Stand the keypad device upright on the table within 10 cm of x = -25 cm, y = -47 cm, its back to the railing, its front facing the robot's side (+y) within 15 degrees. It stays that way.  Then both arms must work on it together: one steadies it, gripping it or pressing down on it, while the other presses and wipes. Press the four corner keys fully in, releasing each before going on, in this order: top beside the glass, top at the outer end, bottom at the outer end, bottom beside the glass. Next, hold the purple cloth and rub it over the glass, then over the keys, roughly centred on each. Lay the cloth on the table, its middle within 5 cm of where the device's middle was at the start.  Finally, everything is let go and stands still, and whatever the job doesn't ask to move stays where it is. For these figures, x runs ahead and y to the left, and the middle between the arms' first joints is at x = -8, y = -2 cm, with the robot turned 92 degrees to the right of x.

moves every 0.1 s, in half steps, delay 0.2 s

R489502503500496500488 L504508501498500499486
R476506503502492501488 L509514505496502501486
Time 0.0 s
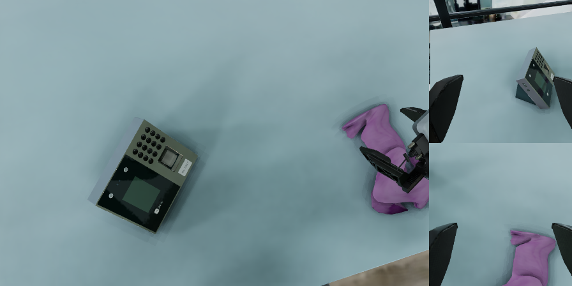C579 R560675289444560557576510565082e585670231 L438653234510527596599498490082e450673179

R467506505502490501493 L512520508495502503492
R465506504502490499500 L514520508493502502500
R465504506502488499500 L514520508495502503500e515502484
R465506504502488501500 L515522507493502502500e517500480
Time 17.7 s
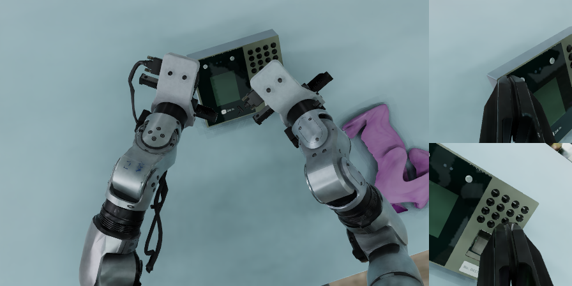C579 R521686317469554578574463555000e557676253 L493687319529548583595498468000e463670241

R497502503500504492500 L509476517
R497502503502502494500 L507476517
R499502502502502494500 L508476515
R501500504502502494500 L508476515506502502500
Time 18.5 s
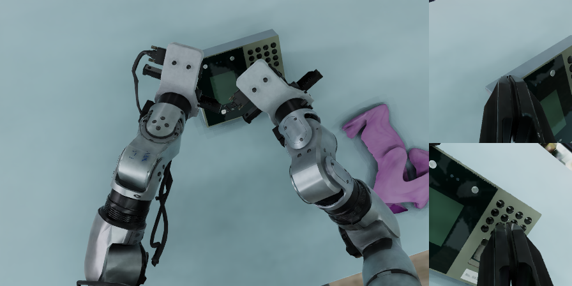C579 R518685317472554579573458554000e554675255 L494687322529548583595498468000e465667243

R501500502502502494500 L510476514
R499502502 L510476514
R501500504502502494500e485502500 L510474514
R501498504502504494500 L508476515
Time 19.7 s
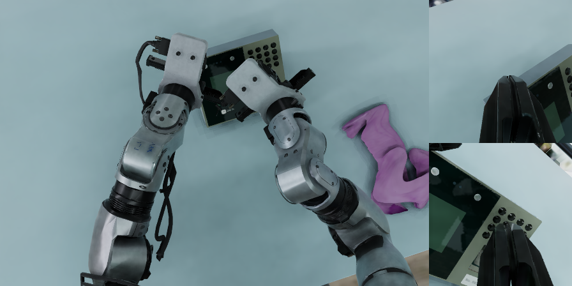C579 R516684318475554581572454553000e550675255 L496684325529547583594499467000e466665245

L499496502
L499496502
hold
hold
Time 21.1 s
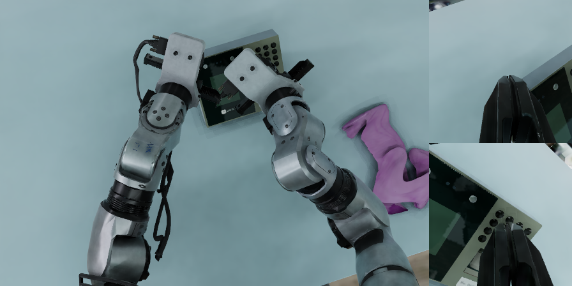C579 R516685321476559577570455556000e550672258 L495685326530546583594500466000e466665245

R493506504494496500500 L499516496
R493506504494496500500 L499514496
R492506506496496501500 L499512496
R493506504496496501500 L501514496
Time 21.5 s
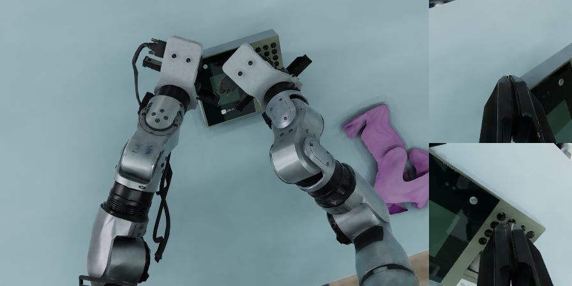C579 R515686322476562575569456558000e549671259 L494687325530546584594500467000e466666244

R493502502 L502516494
R493500502 L500518494
R493502502 L500520492
R493502502 L500524492
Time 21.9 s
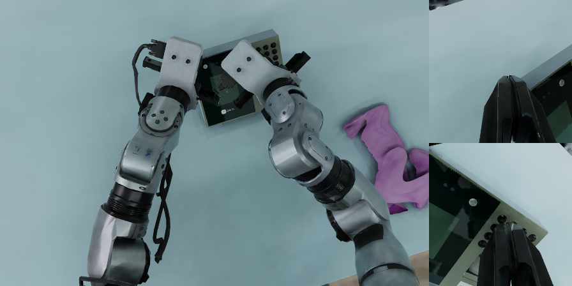C579 R515687323476563573568457559000e549670260 L494687326530545584594500467000e466667244

R493502502 L501526490494500500500
R491502502 L501528490493500502500
R493502502e489506497 L502532488493500502500
R491502502 L502534488491500502500
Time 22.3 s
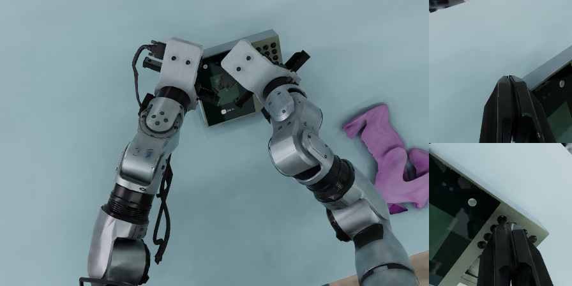C579 R515688323476564573568457560000e549670260 L494687326530543585594500467000e466667243

R501496504 L502532488491500502500
R503498503 L502534488489500501500
L502532488489500501500
L502532488489500501500
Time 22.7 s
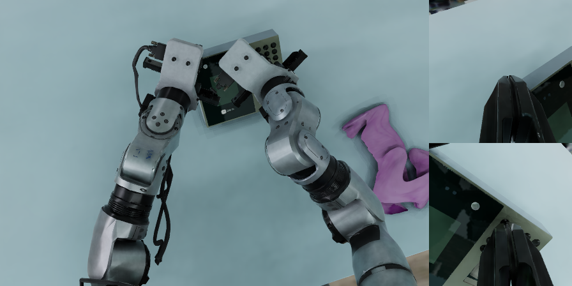C579 R514688323475564573567458561000e548671259 L494687326530542586594501467000e466668243

L502532488489500501500
L500530487491500502500
L499530489491500502500
L502530488491500502500
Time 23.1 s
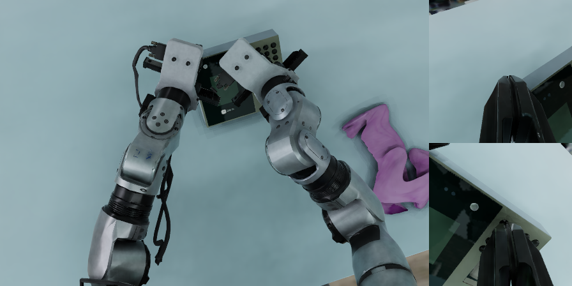C579 R514688323475563573568458560000e548671259 L494687326530542586594501467000e466668243

L500530487489500501500
L499528489489500501500
L499528489489500501500
L499528489491500502500
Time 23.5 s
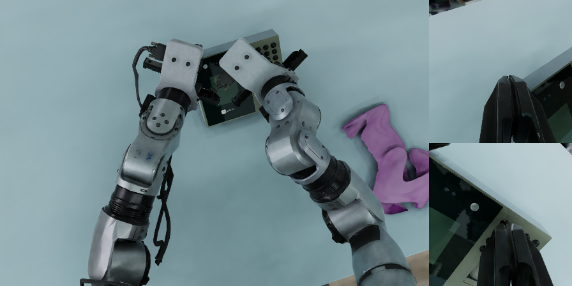C579 R514688323474563573568458560000e548671259 L494687326530542586594501467000e466668243

L499528489491500502500
L499526489491500502500
L499528489489500501500
L499528489489500501500
L499528489491500502500
L499526489491500502500
L499526489491500502500
L499528489489500501500
R499506502 L499528489489500501500
R497510503 L499528489491500502500
R499510504 L499528489491500502500
R499508502 L499526489491500502500
R500506500 L499528489489500501500
R502506499 L499528489489500501500
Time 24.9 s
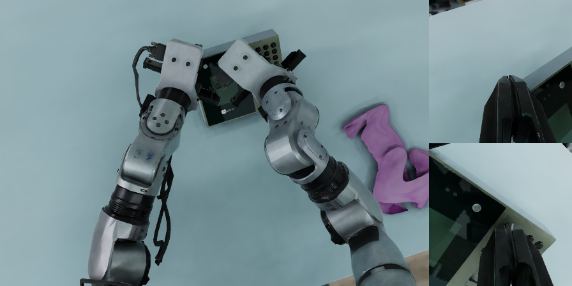C579 R514689324474563573568458560000e547671259 L494687326529541586595501467000e466668243

R501506498 L499528489489500501500
R501506498 L499528489491500502500
R502508499 L499528489491500502500
R501506498 L499526489491500502500
R501506498 L499528489489500501500
R502506499 L499528489489500501500
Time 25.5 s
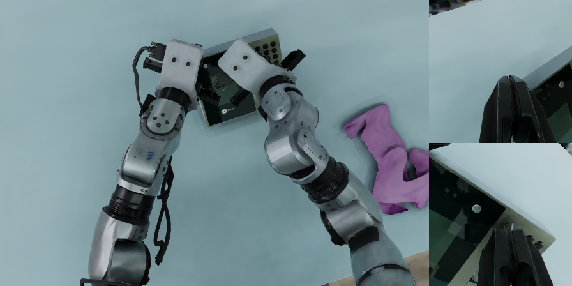C579 R514689324474562574568457560000e547672259 L494687326529541586595501468000e466668243

R501506498 L499528489489500501500
R501506498 L499526489491502502500
R502506499 L499528489491502502500
R501506498 L502528488489502501500
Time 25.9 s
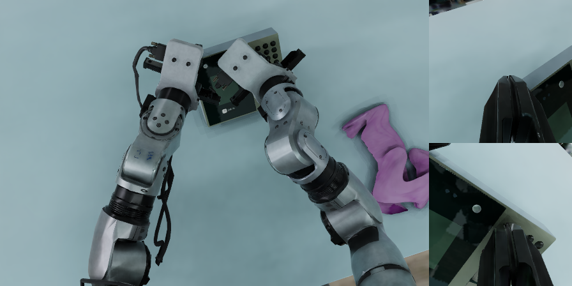C579 R514689324474562574568457560000e547672259 L494687326529541586595501468000e466668243

R501506496 L502526488489502501500
R501504496 L502526488489500501500
R503504497 L502528488489500501500
R503504497 L499528489489500501500
R501504498 L499528489491500502500
R501504498 L499528489491500502500
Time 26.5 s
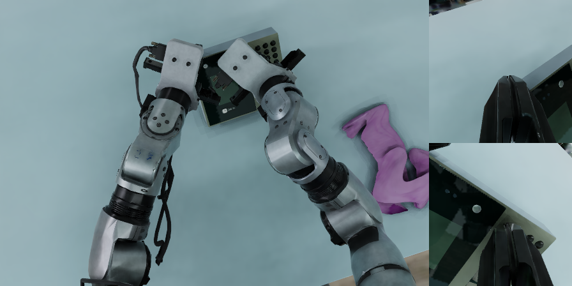C579 R514689324474562574568457560000e548672259 L494687326529541586595501468000e466668243

R502504499 L501526490491502502500
R502504499 L499528489489500501500
R504498495498496499500 L499528489489500501500
R505492491498494499500 L502526488491502502500
R518488495 L502526488491502502500
R523478507504494501500 L502526488491502502500
R522476511506496502500 L501528490489500501500
R517476513507496504500 L501528490489500501500
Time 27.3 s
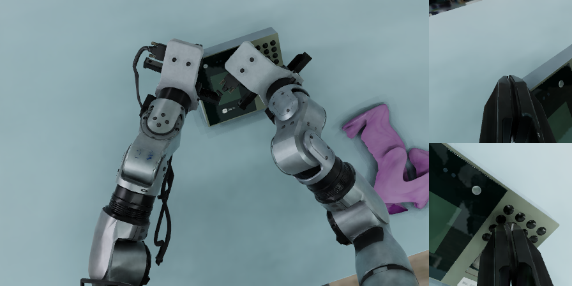C579 R518691323475566570566459562000e550671259 L494687326529541586595501468000e466668243

R512478514507496504500 L499528489489500501500
R512478516508496502500 L499526489491500502500
R508480515508496502500 L499526489491502502500
R510484514508498502500 L499526489491502502500
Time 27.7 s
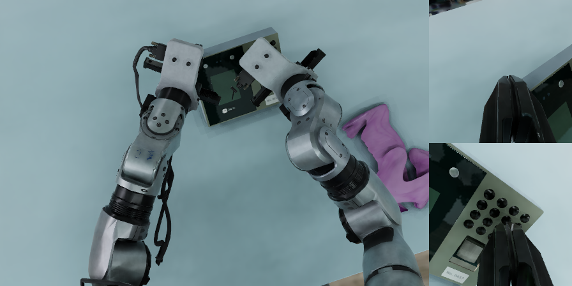C579 R522690324474566570566459563000e554671259 L494687326529542586595501468000e466668243

R509484513508498502500 L502528488489500501500
R505482512508498502500 L502526488491502502500
R500484515506498502500 L499528489489500501500
R495488515505498504500 L501528490489500501500
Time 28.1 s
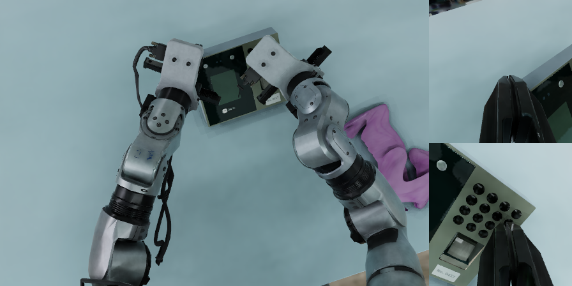C579 R524690325474566571566459563000e555671259 L494687326529542586595501468000e466668243

R496486513506498502500 L499528489489500501500
R492480512508498502500 L499526489491500502500
R493480510508498502500 L500526487491502502500
R493480510508498502500 L499528489491500502500
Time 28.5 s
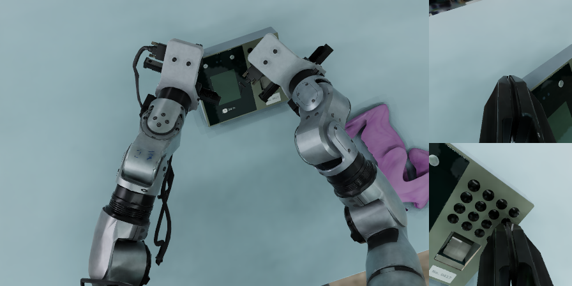C579 R524691326474566570566459563000e555671259 L494687326529542586595501468000e466668243

R493480508508498502500 L502528488489502501500
R493480508508498502500 L499528489489500501500
R494482506506498502500 L502528488489500501500
R494486505 L502528488491502502500
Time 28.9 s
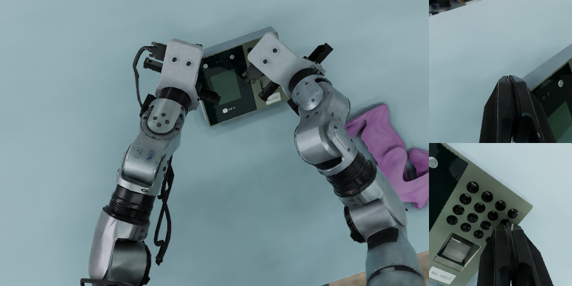C579 R524691326474565571566458563000e555671259 L494687326529542586595501468000e466668243

R497490503 L499528489491500502500
R499496502 L501528490489502501500
L499528489489500501500
L502528488491502502500
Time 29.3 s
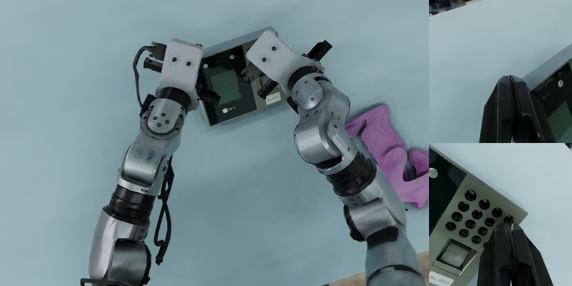C579 R523689327473564572566458562000e555670259 L494687326529542586595501468000e466668243

L500526487491500502500
L499528489491500502500
R499500504 L500528487489500501500
R498500508500496500500 L499528489489502501500
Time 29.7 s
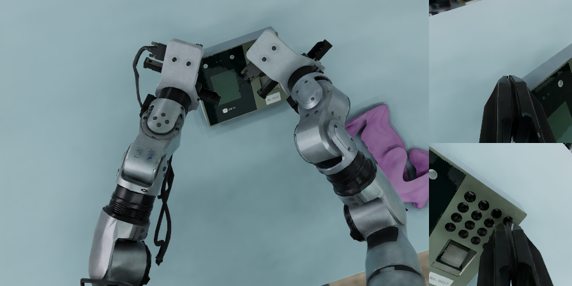C579 R523689327473564572566458562000e555670259 L494687326529541586595501468000e466668243

R498504508 L499528489489502501500
R499510504 L499528489489500501500
R500510500 L502526488491500502500
R500508500 L502526488491500502500
